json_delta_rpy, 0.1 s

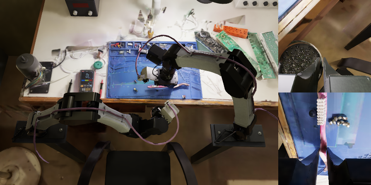R 215 -137 26, -6 8 -100, 100 4 -5, 14. L 72 -124 -30, 56 -67 -50, -77 -63 -2, 6. Camera -251 6 1006, 40 0 -92, 2 -100 1

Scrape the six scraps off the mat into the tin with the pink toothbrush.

{"right": {"position": {"x": -2.5, "y": -0.1, "z": 0.0}, "grip": 0.00}, "left": {"grip": 0.00}}
